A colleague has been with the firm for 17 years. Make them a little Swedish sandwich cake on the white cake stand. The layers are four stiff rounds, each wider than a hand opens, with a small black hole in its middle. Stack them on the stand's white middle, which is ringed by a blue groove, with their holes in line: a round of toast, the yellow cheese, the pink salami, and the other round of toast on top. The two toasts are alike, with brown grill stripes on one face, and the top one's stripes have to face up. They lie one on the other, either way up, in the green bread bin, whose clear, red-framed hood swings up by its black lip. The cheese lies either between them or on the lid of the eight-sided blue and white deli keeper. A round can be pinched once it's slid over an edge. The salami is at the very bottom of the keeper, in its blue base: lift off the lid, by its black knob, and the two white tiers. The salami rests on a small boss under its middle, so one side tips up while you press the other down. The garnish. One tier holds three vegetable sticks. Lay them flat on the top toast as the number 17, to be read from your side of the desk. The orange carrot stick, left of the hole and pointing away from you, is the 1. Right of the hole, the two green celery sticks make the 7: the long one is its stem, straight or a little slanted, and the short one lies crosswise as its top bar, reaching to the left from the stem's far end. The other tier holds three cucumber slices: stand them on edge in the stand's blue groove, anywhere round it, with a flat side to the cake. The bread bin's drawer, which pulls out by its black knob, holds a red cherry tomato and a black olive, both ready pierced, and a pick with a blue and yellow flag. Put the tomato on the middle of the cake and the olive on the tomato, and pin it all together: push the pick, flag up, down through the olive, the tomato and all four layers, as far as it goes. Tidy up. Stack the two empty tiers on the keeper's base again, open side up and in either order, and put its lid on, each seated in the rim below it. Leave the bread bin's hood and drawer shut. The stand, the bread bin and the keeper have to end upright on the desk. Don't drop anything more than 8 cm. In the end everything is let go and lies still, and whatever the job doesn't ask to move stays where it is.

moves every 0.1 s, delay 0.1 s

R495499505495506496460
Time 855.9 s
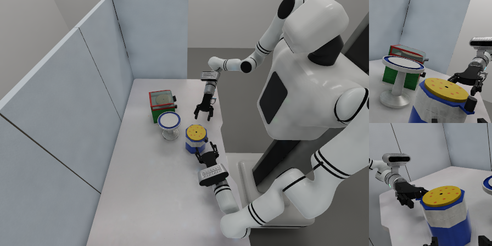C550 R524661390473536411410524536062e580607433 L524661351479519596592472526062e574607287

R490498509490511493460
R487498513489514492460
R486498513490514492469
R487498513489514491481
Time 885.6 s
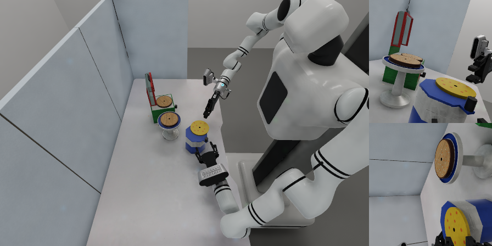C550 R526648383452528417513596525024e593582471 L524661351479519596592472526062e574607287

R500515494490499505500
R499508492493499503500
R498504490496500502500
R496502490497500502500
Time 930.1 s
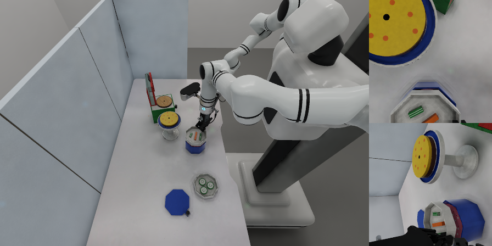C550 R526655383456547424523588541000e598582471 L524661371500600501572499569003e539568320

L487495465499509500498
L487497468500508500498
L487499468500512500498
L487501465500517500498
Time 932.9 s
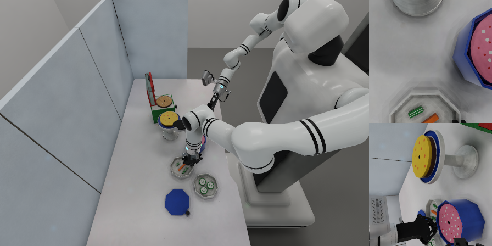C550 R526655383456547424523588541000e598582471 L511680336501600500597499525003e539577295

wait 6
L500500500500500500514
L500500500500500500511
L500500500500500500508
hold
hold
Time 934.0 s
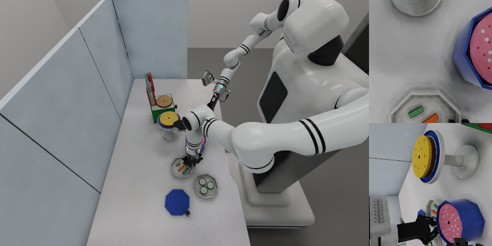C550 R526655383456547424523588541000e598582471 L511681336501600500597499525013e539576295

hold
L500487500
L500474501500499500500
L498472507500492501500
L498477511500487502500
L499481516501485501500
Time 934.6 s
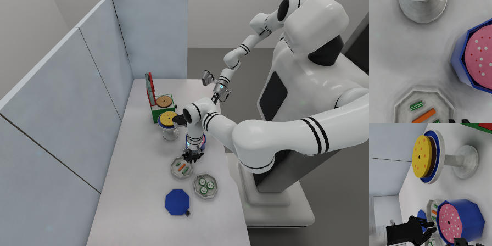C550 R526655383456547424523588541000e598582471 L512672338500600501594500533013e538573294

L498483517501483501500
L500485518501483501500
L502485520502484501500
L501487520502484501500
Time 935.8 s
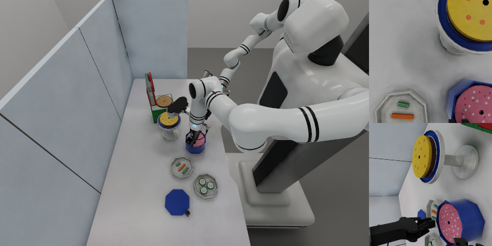C550 R526655383456547424523588541000e598582471 L511664354495600503559500581013e537572304

L501502508501494501500
L501503507501494500500
L500502506501495500500
L500500504
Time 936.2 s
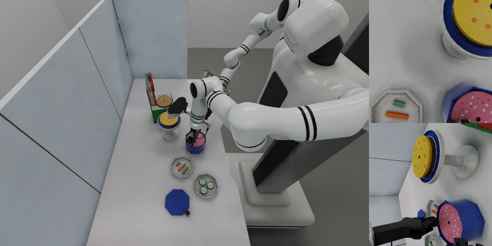C550 R526655383456547424523588541000e598582471 L512665356494600504551500586013e537573305

L500499502
hold
hold
R500500500500500500520 L500499501500500500487
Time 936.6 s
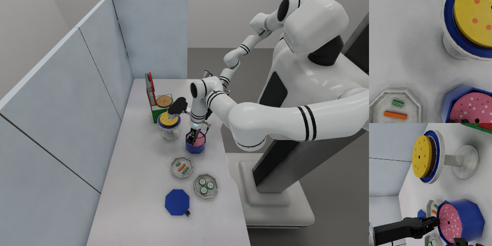C550 R526655383456547424523588541000e598582471 L512665357494600504550499586013e538573306

R500500500500500500520 L500500501500500500487
R500500500500500500516 L500500500500500500495
hold
hold
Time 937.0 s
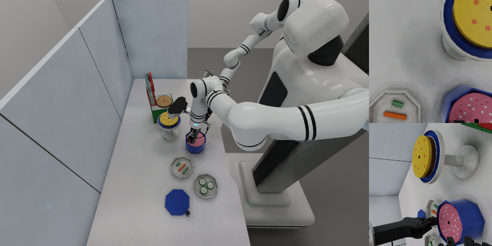C550 R526655383456547424523588541019e597582471 L512665357494600504550499586000e538573306

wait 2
R498503495 L500503500
R495506491 L500507500
R494506488 L501510500
R494506488 L501510500
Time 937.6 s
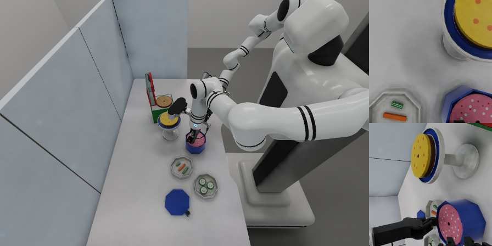C550 R525656381456547424523588541019e596584470 L511667357494600504550499587000e538574306

R494506488 L501510500
R494506488 L501510500
R494506488 L501506500
R494507488 L501502500
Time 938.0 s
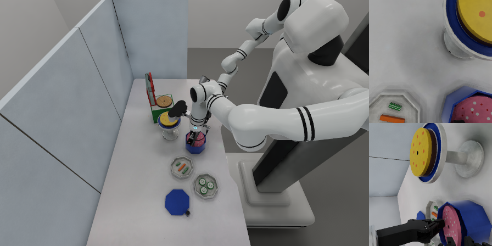C550 R523659377456547424523588541019e593587467 L511670357494600504550499587000e539575307

R493507487 L501501500
R494506488 Le498495503
R495504490 Le498494503
R498503494
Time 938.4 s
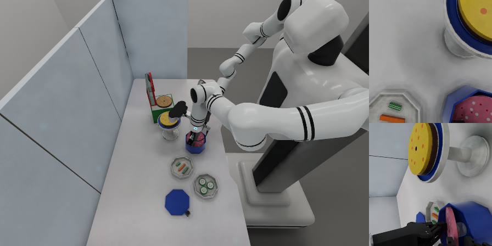C550 R520661373456547424523588541019e590590465 L512670357494600504550500586000e538575307

R498502495
R498503495
R497503495
R498503495
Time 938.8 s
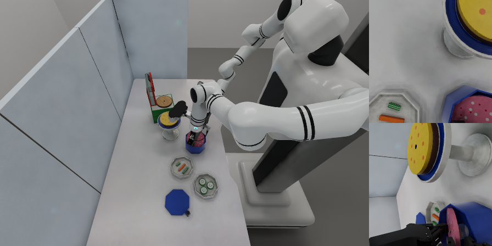C550 R519662371455547424523588541019e589591463 L512670357494600504550499586000e538574307

R498503494
R498503494
R499502496
R500501498
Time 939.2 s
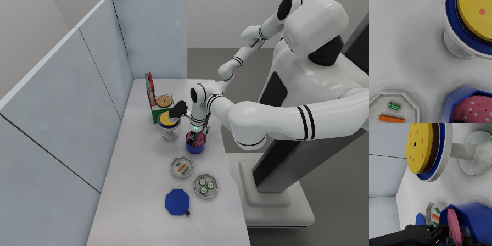C550 R518663369456547424523588541019e588592462 L512670357494600504550499586000e538574307

Le498496503
Le498496503
hold
hold
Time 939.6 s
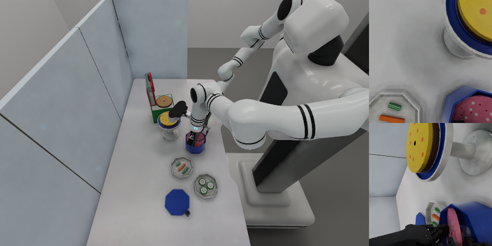C550 R518663369456547424523588541019e587593462 L512670357494600504550499586000e538573307

hold
hold
R500500500500500500480
R500500500500500500480
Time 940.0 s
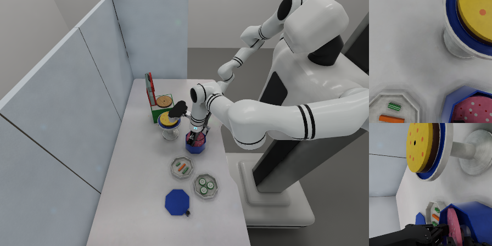C550 R518663369456547424523588541014e587593462 L512670357494600504550499587000e538573307

R500500500500500500490
R500500501500500500494
R500500501500500500494
R500500501500500500494
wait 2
L500485500
L500470500
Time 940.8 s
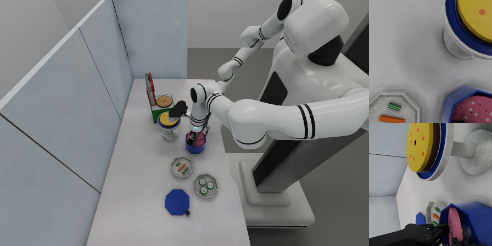C550 R518663369456547424522588541007e587592462 L512670357495600504550499586000e537572307

L495469499
R499485500 L499477489499500501500
R499470500 L505482483499501500500
R499477499 L501489486
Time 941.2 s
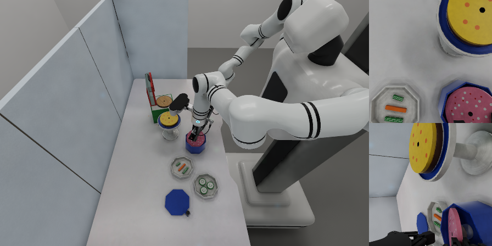C550 R518660369456547424523588541007e587590464 L514660356495600504551499586000e535568303

R499482502 L503501481499500500500
R501476500 L511510474499501500500
R499476499 L509510475
R496484503499502501494 L508510476499501500500
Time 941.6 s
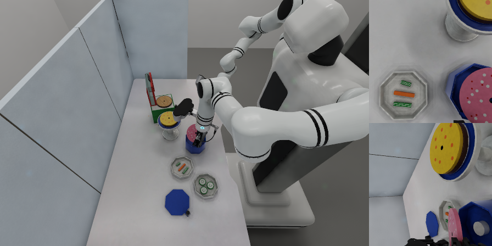C550 R518650369456547424523588541007e584584468 L519661348497600503553499585000e536568295

R494485504498503502494 L510512473
R494485504497503502494 L512513470499501499500
R491489508495505503494 L511513471499502499500e511513473
R488492510494507505494 L512513470e513513473
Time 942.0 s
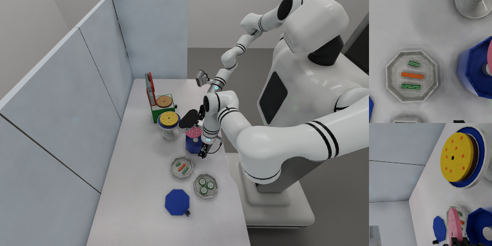C550 R515644371451543424521590538007e587583469 L525666338499600502555499583000e538571286

R488496510493508504494 L513514470499501500500
R486496510492508504494 L512513470499501500500
R484497512492508505494 L512513470499501500500
R485498511492508505494 L512513470499501499500
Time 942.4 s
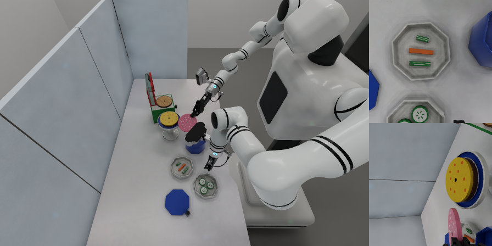C550 R508643377440533427518594528007e598591464 L531672327500600501558499582000e543575277

R480497513491509506494 L504507482
R476497516490511507494 L498502493
R484497509492507505494 L496499500
R488497505493506504494 L496499499
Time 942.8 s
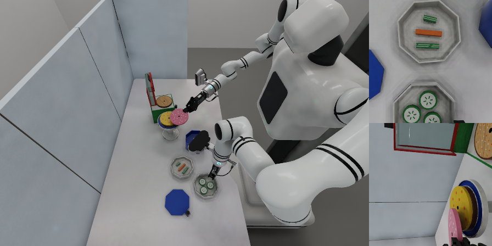C550 R500643385428520433512598516007e604599454 L534674321502600500558499581000e546576272

R485495509493506505494 L496499499
R486497509493506504494 L496499499
R491496502496503503494 L497500500
R493499499497502502494 L498500500
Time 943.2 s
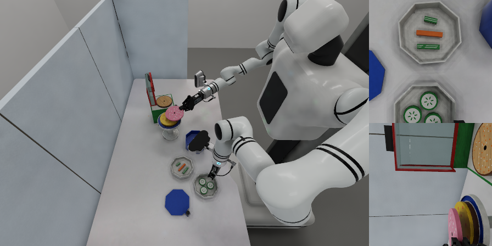C550 R495643389422511438507599508007e604604447 L534674321501600500558499581000e546575271

R493502502497502502494
R495501501497502501494
R497500498
R498502497
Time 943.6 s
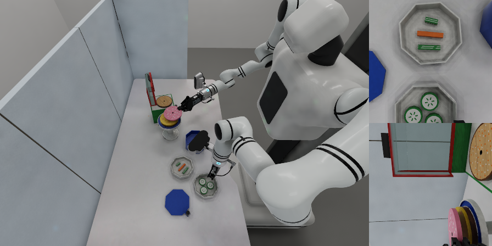C550 R493644390420508440506600506007e602605444 L534674321501600500558499581000e546575271

R498503498
R499501497
R499502498
R498502498
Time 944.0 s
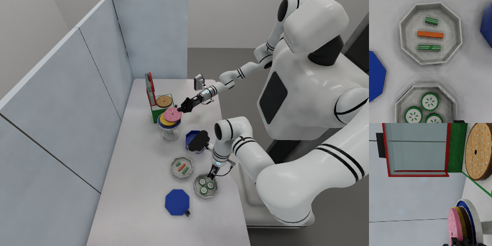C550 R493647390420508440506600505007e601606443 L534674321501600500558500581000e546575271

R498501498
hold
hold
hold
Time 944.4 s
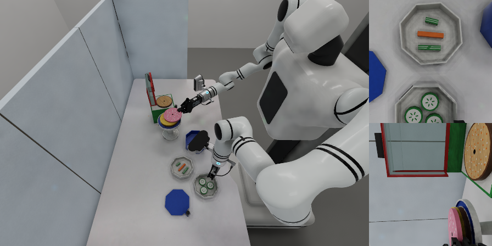C550 R493647390420507440506600505007e600606442 L534674321501600500558500581000e546575271

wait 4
R500500500500500501522
R500500500500500501521
R500498499499500500517
R500497499
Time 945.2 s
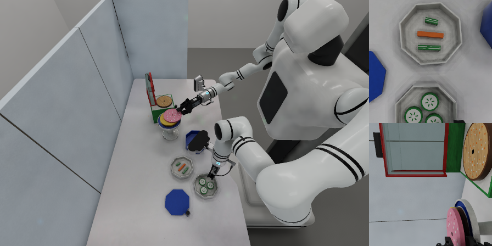C550 R493647390420507440505600505026e600607442 L534674321501600500558500581000e546575271

hold
hold
hold
R508500506
R515500512
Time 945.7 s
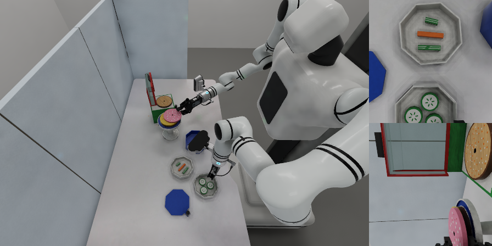C550 R493647390420507440505600504027e600606442 L534674321501600500558500581000e546575271

R512500511
R506498505
R502493501
R501491501
